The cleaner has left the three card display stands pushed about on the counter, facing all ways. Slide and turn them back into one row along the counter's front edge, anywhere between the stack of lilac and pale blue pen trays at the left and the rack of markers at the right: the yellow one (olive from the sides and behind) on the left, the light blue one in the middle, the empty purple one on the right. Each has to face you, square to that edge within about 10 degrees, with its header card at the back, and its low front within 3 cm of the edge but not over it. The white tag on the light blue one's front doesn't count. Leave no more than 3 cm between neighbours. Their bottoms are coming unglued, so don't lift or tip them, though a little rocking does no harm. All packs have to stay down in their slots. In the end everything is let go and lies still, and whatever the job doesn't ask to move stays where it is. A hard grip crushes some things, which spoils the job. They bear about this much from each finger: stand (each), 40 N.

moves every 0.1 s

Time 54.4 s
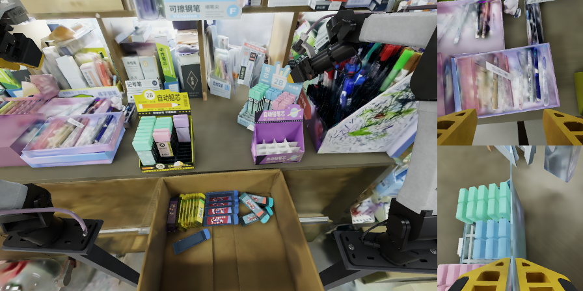C546 R557583407435568535563522574003 L384546360501588547600501495051

R501485498503512500500
R498485495501518500500
R496485492500523500500
R491486487500526500500
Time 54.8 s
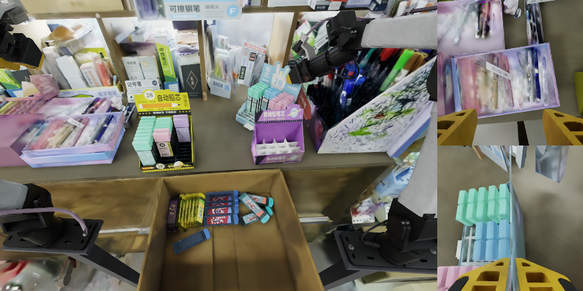C546 R556582405441567545573521565003 L384546360501588547600501495051

R487486485499527500500
R478487485499524501500
R471488486499520502500
R460489487499510502500
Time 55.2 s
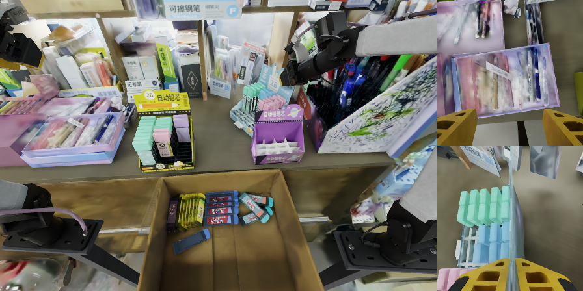C546 R549582402452568556585519549003 L384546360501588547600501495051

R453491486498502502500
R449491485499491502500
R445491486499482502500
R448491490500476503500
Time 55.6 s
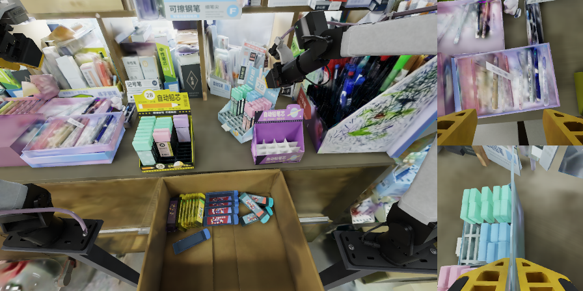C546 R536582398450569552582519554003 L384546360501588547600501495051

R451492492501471503500
R456492492501469503500
R458491491501467504500
R461492491502468504500
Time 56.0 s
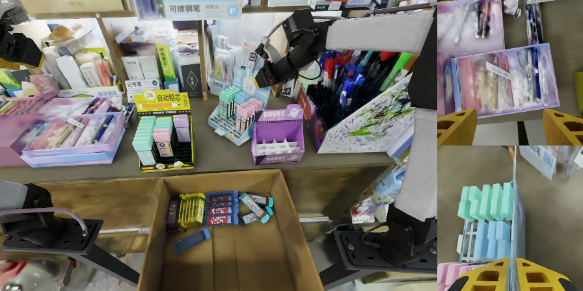C546 R527582399439570537567520571003 L384546360501588547600501495051

R464491492502470505500
R469491492502474505500
R472490493503478505500
R476492493502483504500
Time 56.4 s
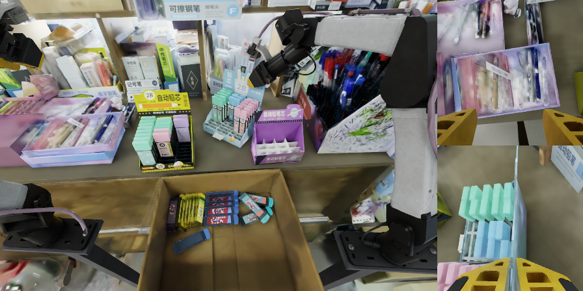C546 R522582399433570525552521583003 L384546360501588547600501495051

R480493494502486504500
R483498493501491503500
R485503492499494502500
R486502492498495501500
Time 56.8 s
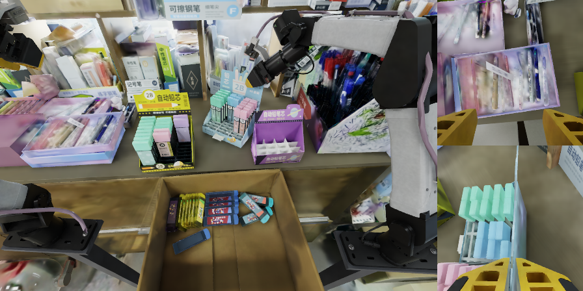C546 R520582400431569521547521586003 L384546360501588547600501495051

R486502492498495501500
R486502492499495501500
R486502492499495502500
R487502492499495502500
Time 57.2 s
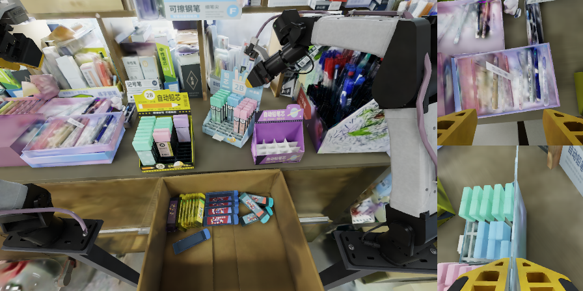C546 R520582400431569521547521586003 L384546360501588547600501495051

R488502492499496501500
R490502493498497501500
R494502495
R497501497
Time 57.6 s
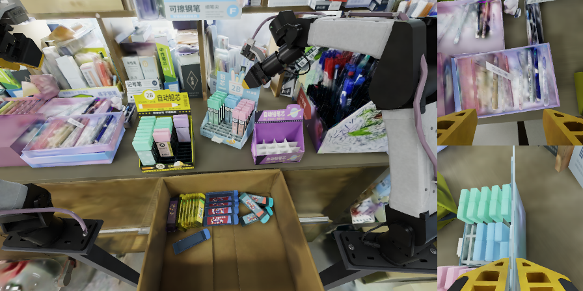C546 R517583398430569519544521588003 L384546360501588547600501495051

R499501498
R499501498
hold
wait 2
R502497502500499501500
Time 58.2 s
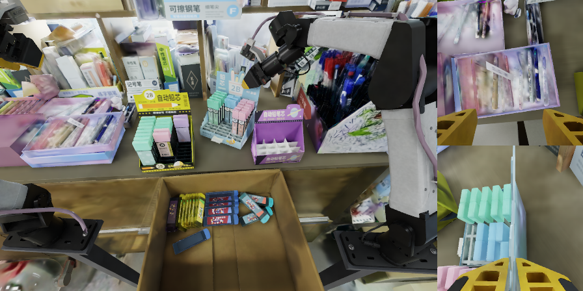C546 R517583398429569518543521588003 L384546360501588547600501495051

R505495504
R503494504502495501500
R501493503502492500500
R494494498504487501500
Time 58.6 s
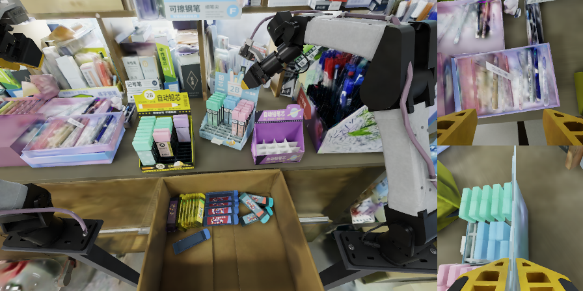C546 R516583397429569511538525589003 L384546360501588547600501495051

R489495494505483502500
R484494486506481502500
R481494480506479502500
R481494474506479502500
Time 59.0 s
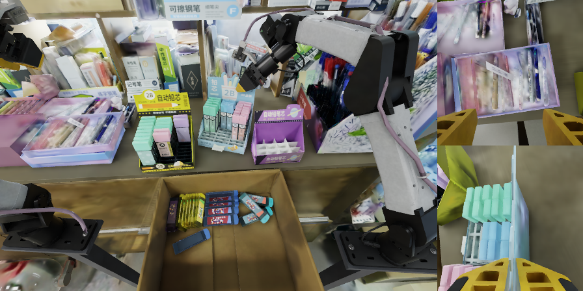C546 R512583393428569499523525594003 L384546360501588547600501495051

R482494473506480502500
R486493474506482502500
R488492476506483503500
R491492481506486503500
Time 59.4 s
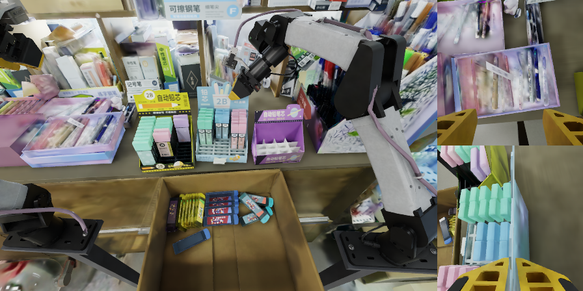C546 R505583382429569484503526597003 L384546360501588547600501495051

R493492485506488503500
R497493490505492502500
R500493494505494501500
R503495500504497501500
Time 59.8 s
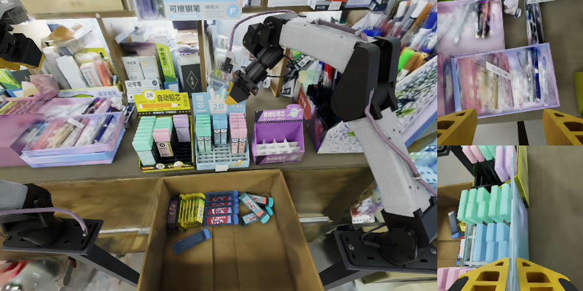C546 R502583375431568476491525596003 L384546360501588547600501495051

R505497505503500501500
R506497508503501501500
R506497507
R506497507
R506497507503501500500
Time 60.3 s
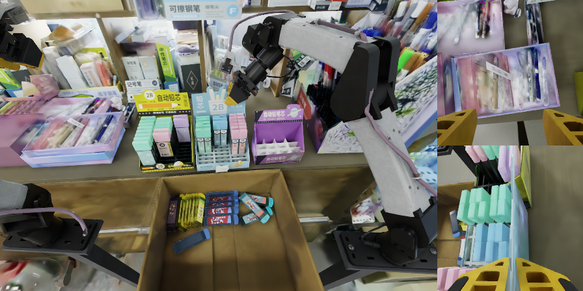C546 R502583375431568476490525596003 L384546360501588547600501495051

R506496507503501500500
R506497508503501500500
R506496508503501500500
R505496507503501500500
R505497507503502500500
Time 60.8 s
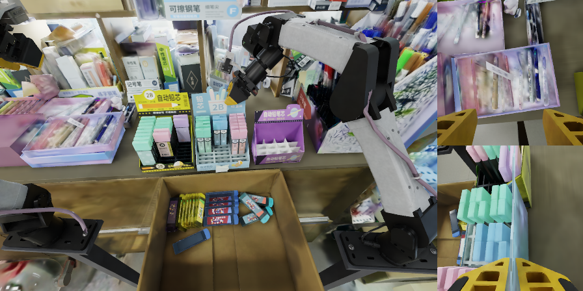C546 R502584375431568475490524596003 L384546360501588547600501495051

R504497505
R504497504
R504497503
R504497503
R504497502
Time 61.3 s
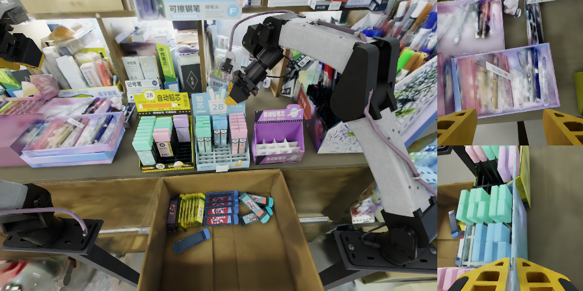C546 R502584375430567476489524597003 L384546360501588547600501495051

R504498502
R504498502
R503497502
R503497502
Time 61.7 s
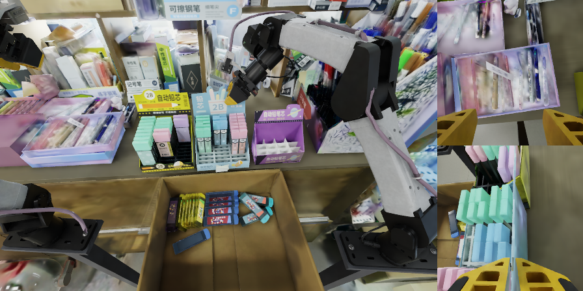C546 R502584375430567476490524597003 L384546360501588547600501495051

R503498502
R503498502
R502498501
R501498500
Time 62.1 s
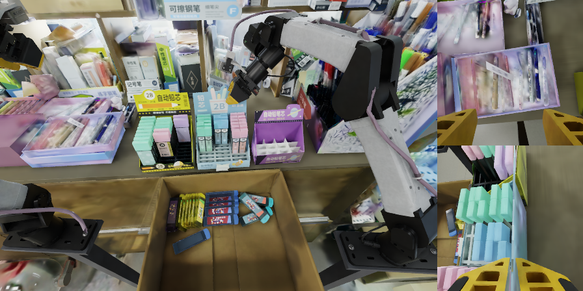C546 R503583376431569478491523597003 L384546360501588547600501495051

R499498499
R499498498
R499498498
R500496501500500502540
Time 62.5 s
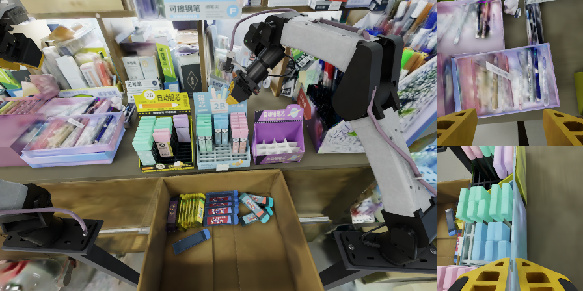C546 R503583376431569478491523597003 L384546360501588547600501495051

R502495503500500502540
R503490504500500504529
R501484503501500507511
R503472502501499513505
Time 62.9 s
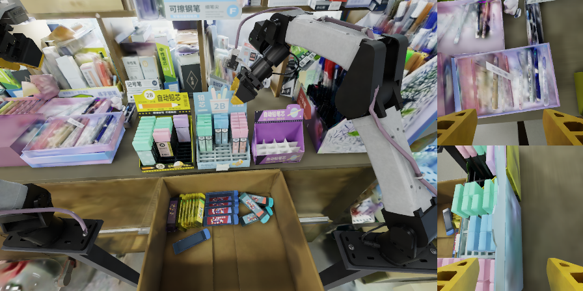C546 R506582379430568481494522597052 L384546360501588547600501495051

R506462500500499518500
R519456502497502520500
R529455504495505520500
R539466501492516504500
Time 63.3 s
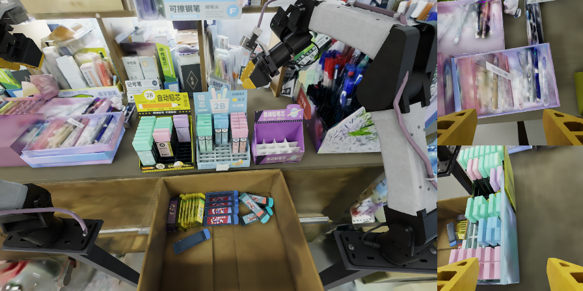C546 R514571382420558486498521598052 L384546360501588547600501495051

R545477495490525488500
R541483487488528481500
R537488484487528480500
R528498486487523485500
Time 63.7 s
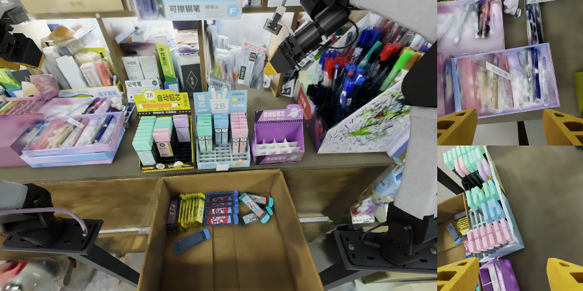C546 R531560378428569504528525593052 L384546360501588547600501495051

R522505492489518489500
R506511495491509494500
R492513495493502497500
R488512495494498499500
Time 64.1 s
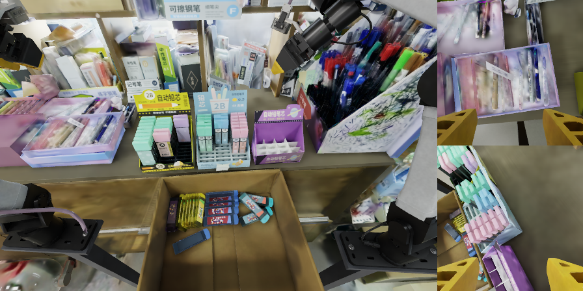C546 R535559377433574509541526588052 L384546360501588547600501495051

R490511496495498500500
R489510496495498500500
R489510497496498500500
R489510497496498500500
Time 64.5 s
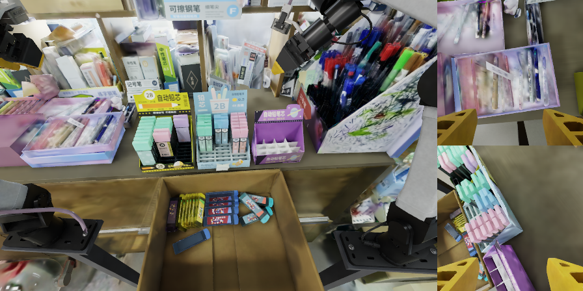C546 R535560377433574508541527587052 L384546360501588547600501495051

R489510497496498500500
R490510497496498500500
R493510499496498500500
R496509501497499500500
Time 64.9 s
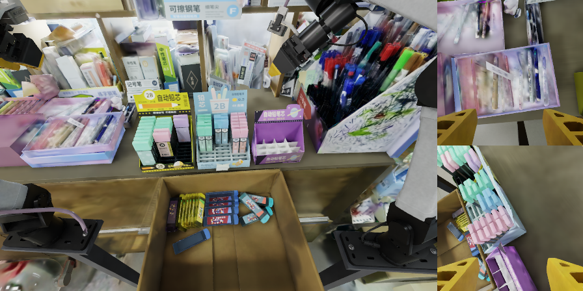C546 R533561376433574506540529587052 L384546360501588547600501495051

R498506501
hold
R499498499
R499499499
R499499499
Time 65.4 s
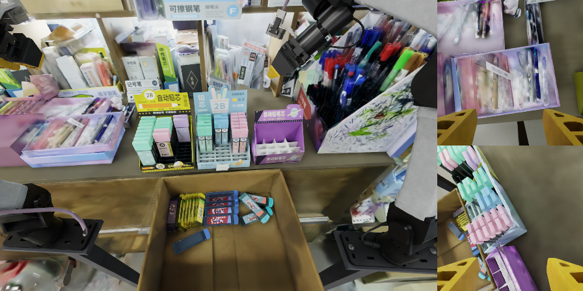C546 R533562377434575505540530587052 L384546360501588547600501495051

hold
hold
hold
hold
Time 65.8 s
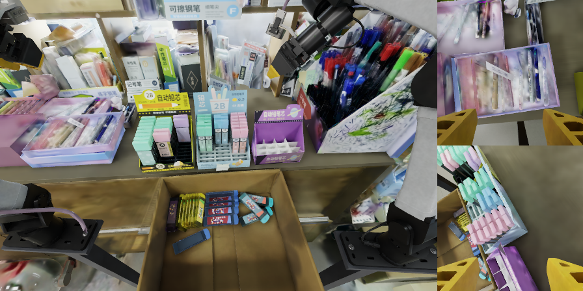C546 R533562376433574505539530587052 L384546360501588547600501495051

hold
hold
hold
hold
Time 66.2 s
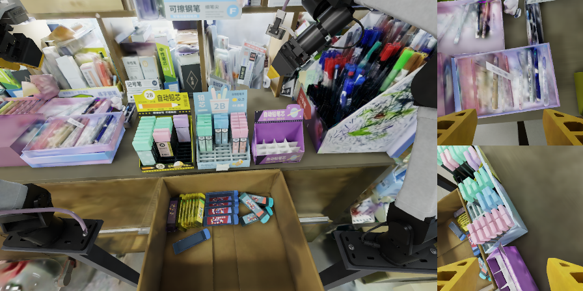C546 R533562376433574504539530587052 L384546360501588547600501495051

hold
hold
hold
hold
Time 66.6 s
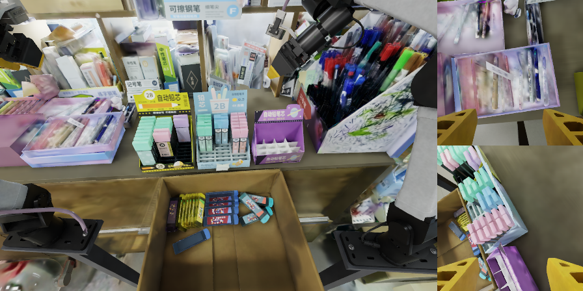C546 R533562376433574504539530587052 L384546360501588547600501495051

done
